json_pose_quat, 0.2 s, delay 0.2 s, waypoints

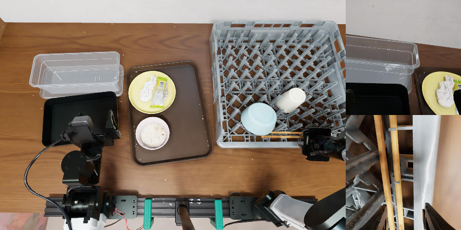R 220 -410 58, 35 2 -94, -94 3 -35, 32. L 264 264 183, 99 6 -15, 8 -99 11, 90. Camera 63 34 786, 32 0 -95, 1 -100 0
{"right": {"position": [0.220, -0.410, 0.058], "rotation": [0.134, -0.685, 0.707, -0.116], "gripper": 0.032}, "left": {"position": [0.264, 0.264, 0.183], "rotation": [0.019, 0.756, 0.067, 0.651], "gripper": 0.090}}

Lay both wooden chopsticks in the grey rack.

{"right": {"position": [0.220, -0.420, 0.153], "rotation": [0.136, -0.694, 0.690, -0.154], "gripper": 0.081}, "left": {"position": [0.264, 0.263, 0.183], "rotation": [0.026, 0.754, 0.065, 0.653], "gripper": 0.091}}
